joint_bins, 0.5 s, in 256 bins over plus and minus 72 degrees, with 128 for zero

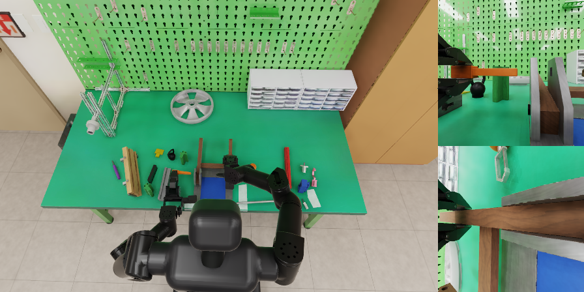R joints -70 -14 109 -62 64 0 44, 644 -58 65, 72 -1 -69, 0 100 -2, 20. L joints 1 31 -41 -89 -50 36 25, 521 250 75, 100 3 -1, -1 0 -100, 20. Camera -151 -29 1428, 54 2 -84, 4 -100 0

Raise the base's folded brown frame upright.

131 114 138 93 165 167 154 35 128 128 128 128 128 128 128 18
